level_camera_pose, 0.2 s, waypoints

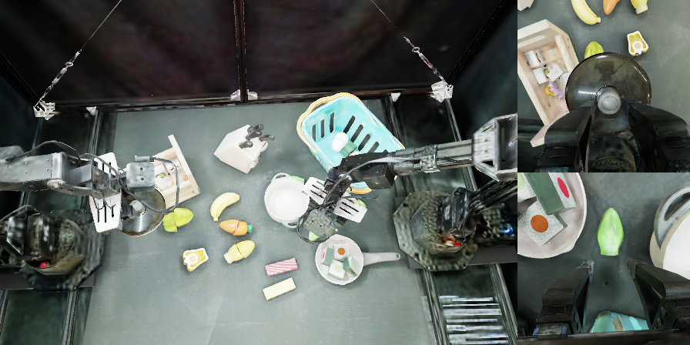R 168 939 306, -8 98 -16, -83 2 56, 39. L -262 766 272, 29 95 7, 20 1 -98, 26. Camera 973, 0 91 42, 100 0 0
R542735326492598484417502556039 L434692318529595507520501402026

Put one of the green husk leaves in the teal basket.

R543742324494599484417504555040 L434692318529595507520501402020
